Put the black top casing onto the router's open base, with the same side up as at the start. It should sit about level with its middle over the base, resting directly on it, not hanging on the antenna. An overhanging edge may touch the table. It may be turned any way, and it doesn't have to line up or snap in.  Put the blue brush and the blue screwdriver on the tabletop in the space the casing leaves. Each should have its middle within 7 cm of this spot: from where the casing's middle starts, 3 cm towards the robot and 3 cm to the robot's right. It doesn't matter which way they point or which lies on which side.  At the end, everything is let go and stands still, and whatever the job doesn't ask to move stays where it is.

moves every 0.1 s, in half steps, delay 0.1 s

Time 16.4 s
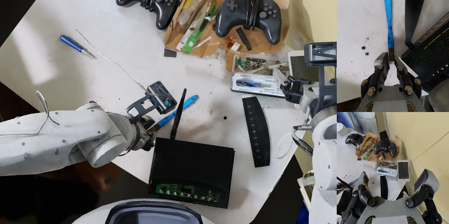C576 R568694319498555583600499503127e567692195 L491745295538590519561491421012e401651262

L500504498498500500490
L494494496498500500490
L492482495
L473470492
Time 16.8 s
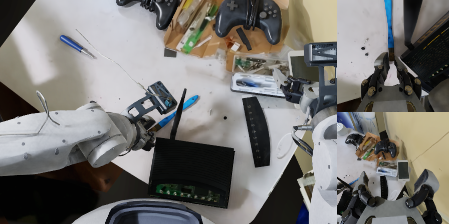C576 R568694319498555583600499503127e567692195 L490744294538591518561490421012e400650261

L457462493
L466476501
L490488503
L504494502
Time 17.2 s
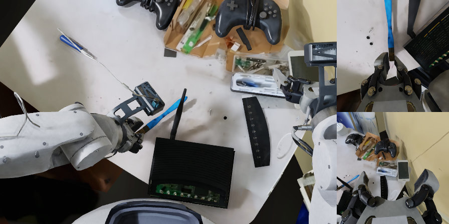C576 R568694319498555583600499503127e567692195 L485740293538591519561491421012e395647260

L502494504
L502494504
L502494504
L502498504
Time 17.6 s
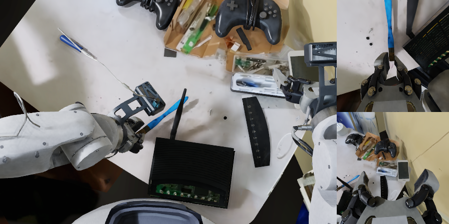C576 R568694319498555583600499503127e567692195 L485739293538591519561491421012e395647259

L500498502
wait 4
L478502502500506500490
L456502503500516500490
L442504507500518502490
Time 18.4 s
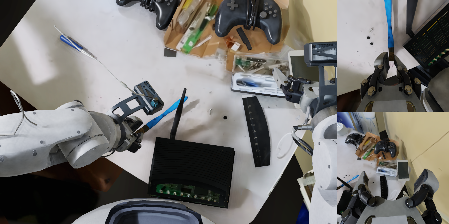C576 R568694319498555583600499503127e567692195 L482739293540590516556490418012e393645259

L442504507500518502490
L444506506502518502490
L444506506502518502490
L452510504500516500490
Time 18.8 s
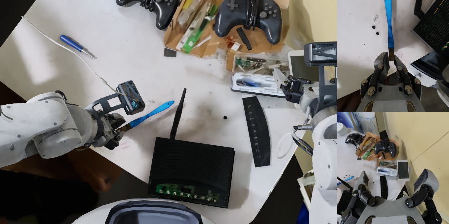C576 R568694319498555583600499503127e567692195 L471739294541590512545491411012e387641257

L458514505500514500490
L470522502500508502490
L480526500500504502490
L494522496
